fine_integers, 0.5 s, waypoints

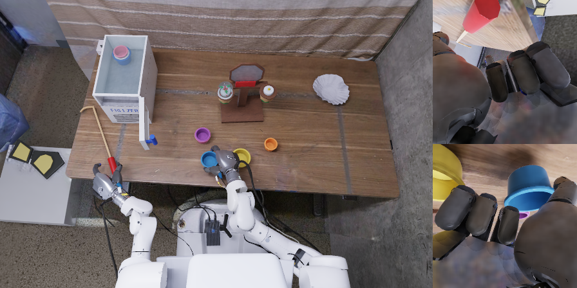R 439 67 62, 16 43 -89, -94 35 0, 74, tips -59 -123 234, -61 -211 235, -22 -142 136, 2 -144 130, 17 -149 127. L 409 495 59, 71 7 -70, -10 100 0, 63, tips -79 134 216, -80 209 217, -40 149 120, -16 154 117, 1 158 112. Camera 50 49 1221, 38 0 -93, 2 -100 1
43872,6652,6243,-15470,22383,3810,7365,-5905,-12287,23424,-6129,-21080,23451,-2195,-14203,13591,175,-14413,13039,1723,-14872,12654,40901,49518,5863,-1127,23409,480,6271,-7904,13392,21596,-8039,20921,21680,-3981,14948,11963,-1562,15387,11684,99,15755,11198

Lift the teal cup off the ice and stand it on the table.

43869,6658,6238,-15468,22375,3796,5501,-5900,-12267,23424,-6112,-21049,23455,-2192,-14197,13601,175,-14413,13039,1726,-14866,12664,40504,49699,5105,-1145,23598,530,6216,-7906,13390,21596,-8041,20925,21679,-3981,14948,11962,-1562,15387,11684,97,15760,11192
